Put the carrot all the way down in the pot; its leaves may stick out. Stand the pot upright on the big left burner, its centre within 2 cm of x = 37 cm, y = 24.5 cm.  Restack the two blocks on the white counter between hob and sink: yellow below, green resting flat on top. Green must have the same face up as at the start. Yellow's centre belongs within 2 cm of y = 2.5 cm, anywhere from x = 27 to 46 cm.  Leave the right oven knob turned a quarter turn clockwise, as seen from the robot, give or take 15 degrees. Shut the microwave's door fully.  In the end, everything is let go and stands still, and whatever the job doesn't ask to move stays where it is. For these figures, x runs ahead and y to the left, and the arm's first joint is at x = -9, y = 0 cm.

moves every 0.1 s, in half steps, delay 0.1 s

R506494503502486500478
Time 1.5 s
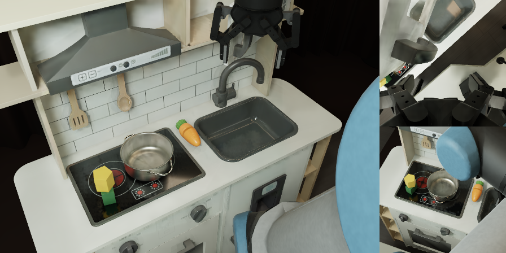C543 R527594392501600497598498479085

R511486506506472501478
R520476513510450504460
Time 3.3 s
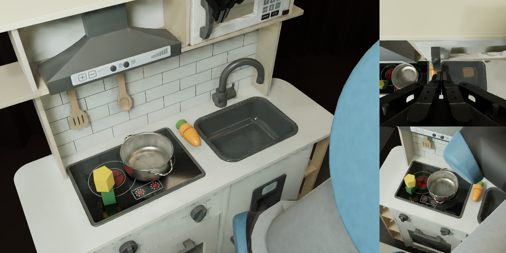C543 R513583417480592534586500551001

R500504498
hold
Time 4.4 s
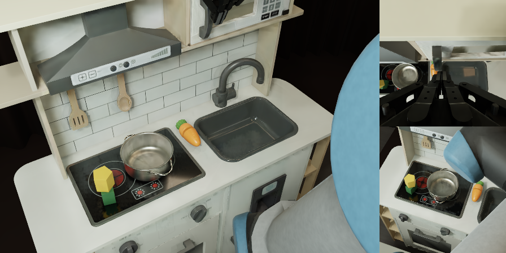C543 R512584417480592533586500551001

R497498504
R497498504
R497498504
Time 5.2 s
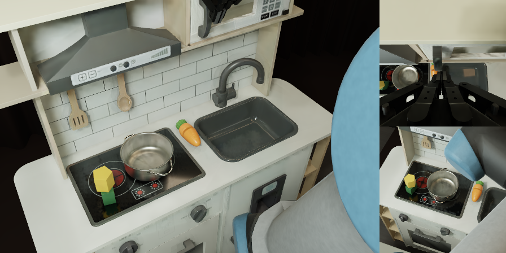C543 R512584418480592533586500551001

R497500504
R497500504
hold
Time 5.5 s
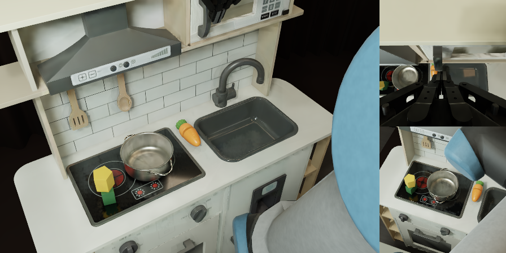C543 R512584418480592533586500551001

R500500500
hold
R500500498
R503498496
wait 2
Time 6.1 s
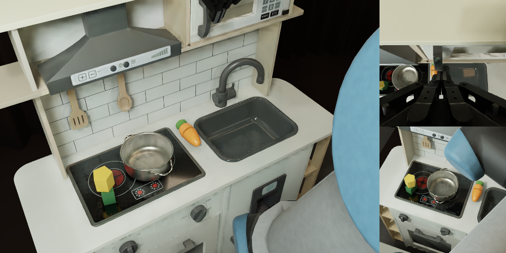C543 R512584418480592533586500551001

hold
R500514476498496500499
R499528451496494497499
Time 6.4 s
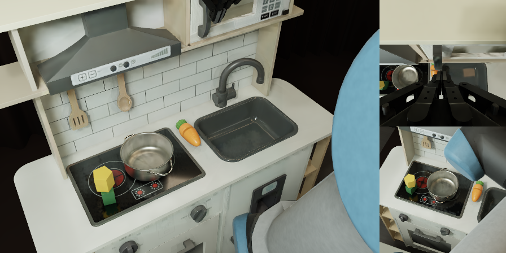C543 R512584418480592533586500551001

R476556421495488495514
R455572410493486495506
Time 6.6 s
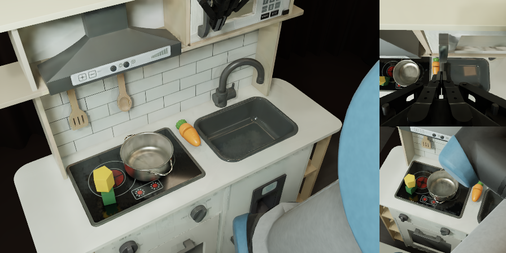C543 R511587413480593532585500553002

R424586413495484495514
R412586428494486497500
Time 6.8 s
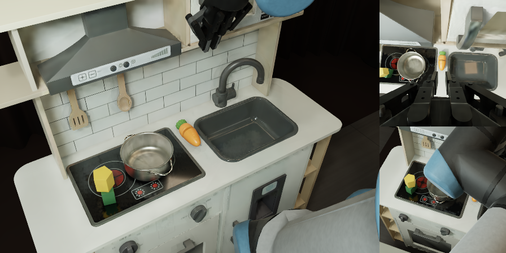C543 R507594405480594529582500557011

R399588436496486497519
R401588436494486497511
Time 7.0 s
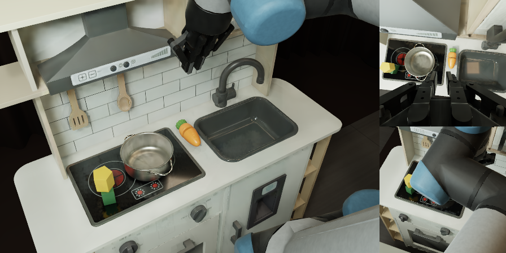C543 R498601398480594527579500561017

R401588434495486495519
R403590434495486495510
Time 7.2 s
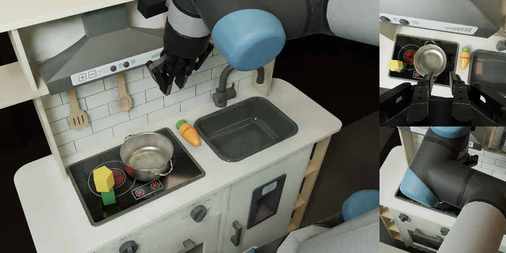C543 R489609393479595525577500564028

R401590434495486495519
R401590434497486495511
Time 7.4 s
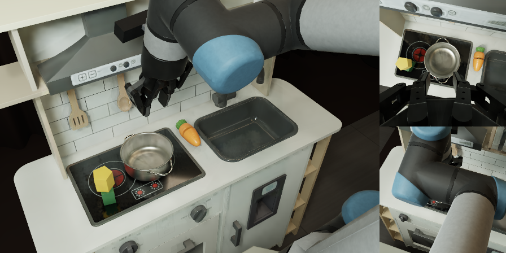C543 R480617387480595522574500568038

R403588436497488495519
R407588437497488495510
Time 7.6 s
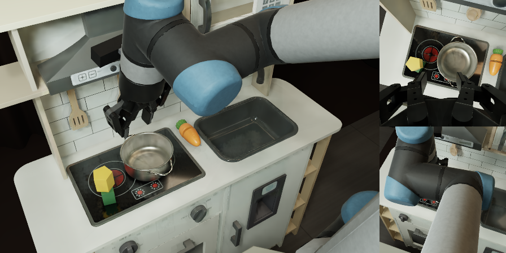C543 R471625381480596520571500571048

R425572450494490497513
R441554461496492497505
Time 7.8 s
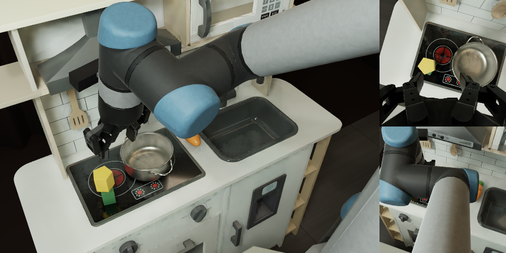C543 R462632376480596518568500573058

R471526481
R487512492
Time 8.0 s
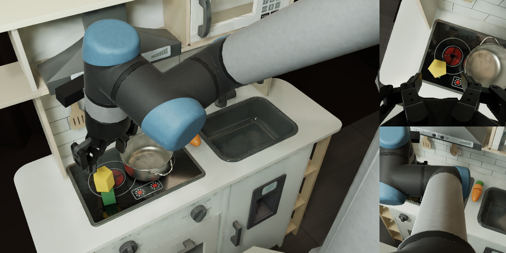C543 R458637372480597517566500575062

hold
hold
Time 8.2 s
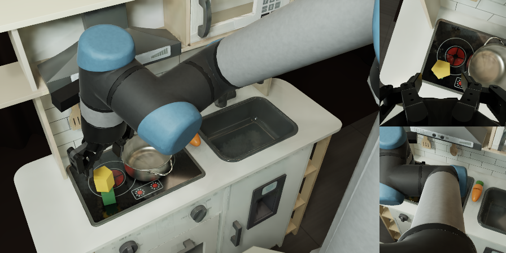C543 R457637372481597517566500575062

R493530503500498500495
R487560506500498500495
R485582508500496500493
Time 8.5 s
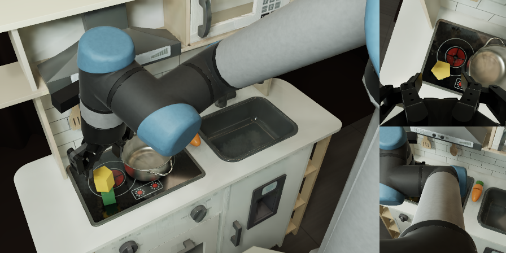C543 R456640372480597517566500575059

R487580506
R491556503
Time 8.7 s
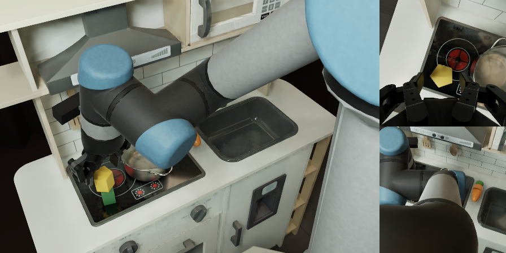C543 R455647373480596517565500576056

R496534501
R500510500498500500460
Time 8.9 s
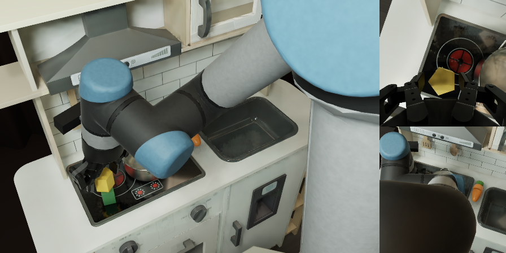C543 R454652374480596517565500576054

R500504498500500500460
R502502498500500498460
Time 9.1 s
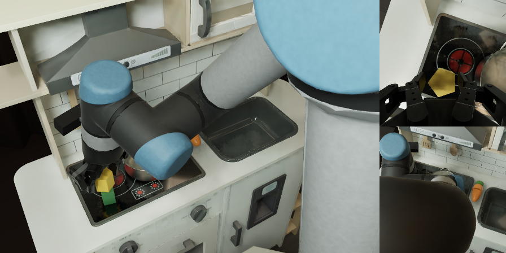C543 R454653374480597517565500576044

R500502498500500498464
R502502500498500500464
